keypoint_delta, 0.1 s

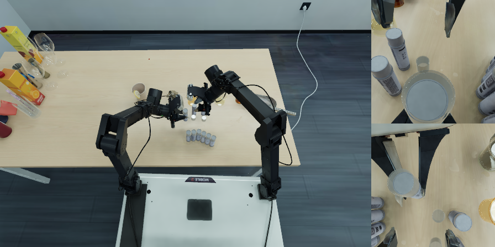R 42 803 516, -56 83 -1, 2 3 100, 44. L -14 858 500, 86 50 9, 12 -3 -99, 23. Camera 957, -1 88 47, 100 1 0

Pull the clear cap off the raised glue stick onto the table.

R500500500500500505500500496 L506498508496503529502501482
